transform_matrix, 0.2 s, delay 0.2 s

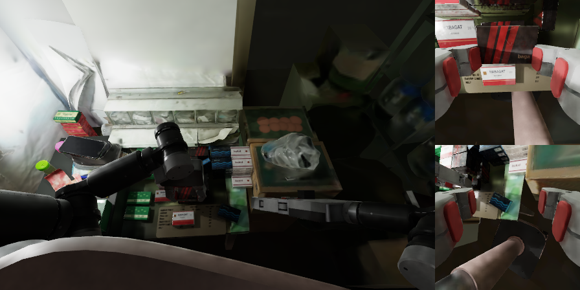R 351 -102 209, 28 51 -82, 32 -85 -42, 106. L 355 195 81, 1 0 -100, 19 -98 0, 75. Base. Head 12 54. Camera 79 17 878, 56 12 -82, 21 -98 0
right matrix: 0.905 0.322 0.278 0.351 0.148 -0.850 0.506 -0.102 0.399 -0.417 -0.817 0.209; gripper: 0.106
left matrix: 0.982 0.189 0.007 0.355 0.189 -0.982 0.002 0.195 0.007 -0.001 -1.000 0.081; gripper: 0.075
base: 0.000 0.000 0.000
head: 0.209 0.941

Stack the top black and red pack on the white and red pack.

right matrix: 0.906 0.321 0.276 0.351 0.147 -0.851 0.505 -0.102 0.397 -0.417 -0.818 0.209
left matrix: 0.980 0.199 0.010 0.327 0.199 -0.980 0.003 0.196 0.010 -0.001 -1.000 0.088
base: 0.000 0.000 -0.002
head: 0.208 0.941
